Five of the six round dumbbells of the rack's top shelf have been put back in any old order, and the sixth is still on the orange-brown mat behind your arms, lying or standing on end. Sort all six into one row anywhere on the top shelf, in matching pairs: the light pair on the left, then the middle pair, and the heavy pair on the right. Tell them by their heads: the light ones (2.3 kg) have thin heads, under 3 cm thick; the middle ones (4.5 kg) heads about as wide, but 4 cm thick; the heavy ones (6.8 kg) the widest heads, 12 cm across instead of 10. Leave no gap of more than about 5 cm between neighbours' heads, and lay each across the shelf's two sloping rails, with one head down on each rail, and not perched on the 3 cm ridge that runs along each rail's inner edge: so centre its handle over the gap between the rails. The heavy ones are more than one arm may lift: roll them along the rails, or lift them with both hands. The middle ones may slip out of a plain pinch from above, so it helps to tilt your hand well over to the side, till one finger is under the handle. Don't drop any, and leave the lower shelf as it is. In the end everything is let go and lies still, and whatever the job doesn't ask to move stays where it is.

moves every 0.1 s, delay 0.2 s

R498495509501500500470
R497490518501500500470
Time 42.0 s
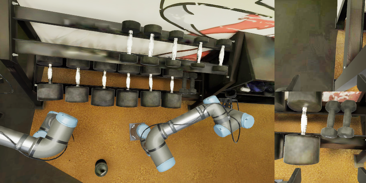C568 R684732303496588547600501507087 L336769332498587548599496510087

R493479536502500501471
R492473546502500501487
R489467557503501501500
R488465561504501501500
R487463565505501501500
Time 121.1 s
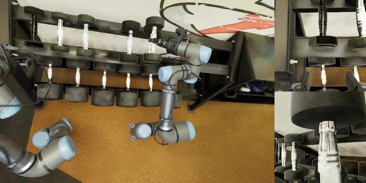C568 R559678380432553551571565526029 L402693339499576565600500501058

R482492496
R482492497
R482491497
R483492497
R483492497
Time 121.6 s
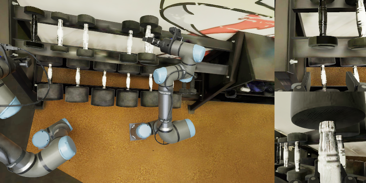C568 R550678380432553551571565526029 L402693339499576565600500501058

R482492497
R482491498
R482491497
R482491498
R483491498
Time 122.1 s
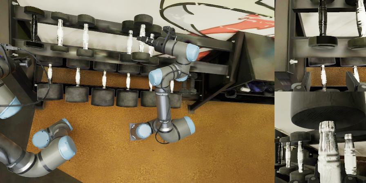C568 R541678379432553551571565526029 L402693339499576565600500501058

R483492499
R483492498
R482491499
R482492499
R482492499
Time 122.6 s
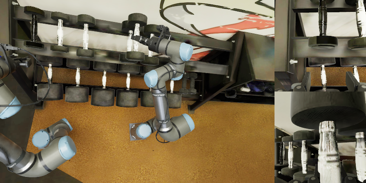C568 R534678379433553551571565526029 L402693339499576565600500501058

R483491498503500502490
R483491499
R484493500
R483494500
R484494500
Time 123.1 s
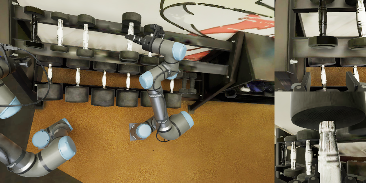C568 R526679379432553551571565527029 L402693339499576565600500501058

R483496500
R483496501
R488495500
R489495501
R490497501
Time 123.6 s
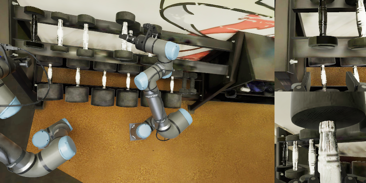C568 R518680380432553551571565527029 L402693339499576565600500501058

R485499502
R485501503
R485499502
R486499502
R486499502
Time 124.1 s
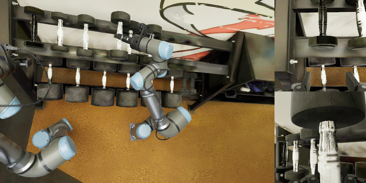C568 R512683381432553551571565527029 L402693339499576565600500501058

R491496502
R492498502
R492500503
R489503504
R489504504
